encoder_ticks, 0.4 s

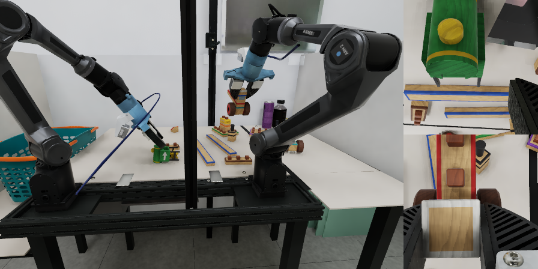R joints 16 41 -49 -9 61 12, 213 -258 237, 66 6 -75, 9 -100 0, 31. L joints -41 76 -35 -41 32 -110, 180 34 81, 13 -55 -82, 97 23 1, 72. Camera -494 -54 318, 95 -8 -31, -9 -100 0
2225,2511,1493,1949,2745,2190,31,1584,2913,1646,1577,2409,792,72

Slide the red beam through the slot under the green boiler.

2225,2511,1493,1949,2745,2190,0,1577,2921,1642,1578,2412,788,73
